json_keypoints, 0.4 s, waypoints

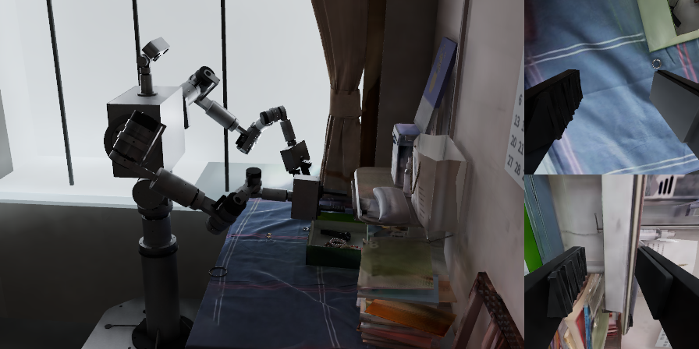R 595 -76 215, 100 -3 -5, 5 -1 100, 46. L 465 250 143, 32 -13 -94, -35 -94 1, 64. Camera 512 -1773 921, -10 93 -34, 99 11 0
{"right": {"points": [475.3, -72.6, 220.8, 593.3, -75.9, 181.7, 596.8, -76.4, 247.4]}, "left": {"points": [426.0, 265.8, 255.9, 450.0, 211.2, 143.7, 479.4, 289.5, 143.0]}}

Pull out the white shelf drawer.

{"right": {"points": [481.2, -73.4, 225.5, 599.1, -76.8, 186.1, 602.8, -77.5, 251.2]}, "left": {"points": [426.0, 265.7, 255.7, 449.9, 211.0, 143.5, 479.3, 289.4, 142.8]}}
